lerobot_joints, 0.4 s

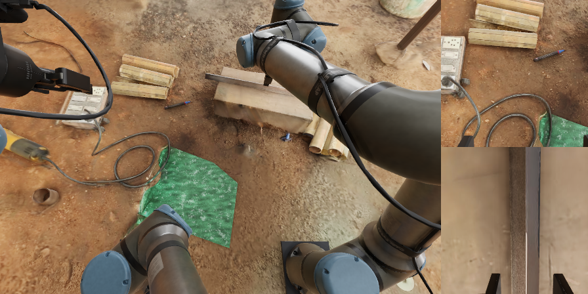R joints -69 -118 -84 -67 87 -56, 677 -171 200, 6 -1 -100, 97 -23 6, 47. L joints -45 -54 -110 -85 72 41, 375 339 482, 48 1 -88, 1 -100 -1, 87. Camera 91 17 818, 41 0 -91, 1 -100 0
{"right_j1.pos": -69.1, "right_j2.pos": -117.6, "right_j3.pos": -84.1, "right_j4.pos": -67.0, "right_j5.pos": 87.2, "right_j6.pos": -55.8, "right_grip.pos": 53, "left_j1.pos": -45.5, "left_j2.pos": -54.1, "left_j3.pos": -110.1, "left_j4.pos": -84.8, "left_j5.pos": 72.4, "left_j6.pos": 40.6, "left_grip.pos": 100}

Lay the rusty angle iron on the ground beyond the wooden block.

{"right_j1.pos": -69.2, "right_j2.pos": -120.4, "right_j3.pos": -86.4, "right_j4.pos": -62.1, "right_j5.pos": 87.2, "right_j6.pos": -56.0, "right_grip.pos": 53, "left_j1.pos": -45.5, "left_j2.pos": -54.1, "left_j3.pos": -110.1, "left_j4.pos": -84.8, "left_j5.pos": 72.4, "left_j6.pos": 40.6, "left_grip.pos": 100}
